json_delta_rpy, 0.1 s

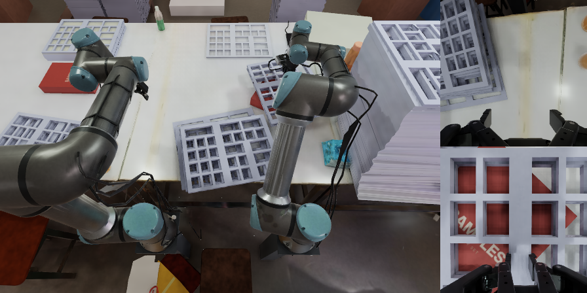R 783 -328 74, 0 0 -100, 97 24 0, 29. L 490 378 244, 5 -23 -97, 2 97 -23, 87. Camera -171 19 984, 51 1 -86, 1 -100 -1

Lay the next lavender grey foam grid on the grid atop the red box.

{"right": {"position": {"x": 0.0, "y": 0.1, "z": -0.3}, "grip": 0.71}, "left": {"grip": 1.00}}
